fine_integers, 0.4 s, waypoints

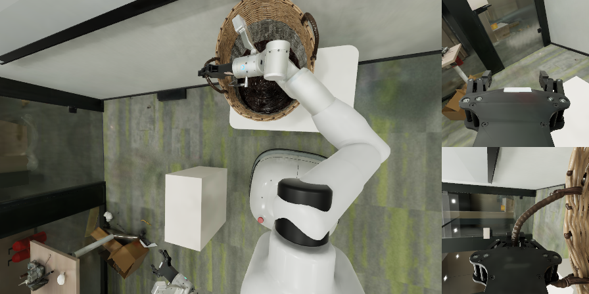R 325 -574 478, 97 -6 -25, -25 -7 -97, 12. L 594 253 362, 95 -25 -18, -30 -89 -34, 70. Camera 23 -349 1035, 37 4 -93, -93 -5 -37
32463,-57410,47777,-14294,13964,-11668,1243,59421,25325,36233,-22527,7106,-19751,6980

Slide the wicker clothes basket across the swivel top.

33021,-46657,47524,-15849,11251,-9623,0,58483,15753,39692,-26390,7117,-19068,6980
